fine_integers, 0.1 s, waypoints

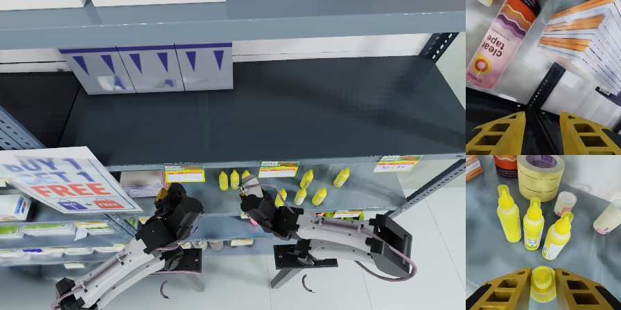R 200 -45 115, 80 27 -53, 40 -90 15, 20. L 200 223 174, 91 32 -27, -42 72 -55, 31. Camera -183 16 984, 52 -1 -85, -4 -100 -1
20028,-4536,11507,-26025,-6622,-14846,1964,19968,22271,17371,-8490,16474,-1904,3107

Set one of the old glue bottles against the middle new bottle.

21377,-1705,12010,-25754,-4682,-14565,716,19974,22264,17382,-8508,16506,-1788,3200
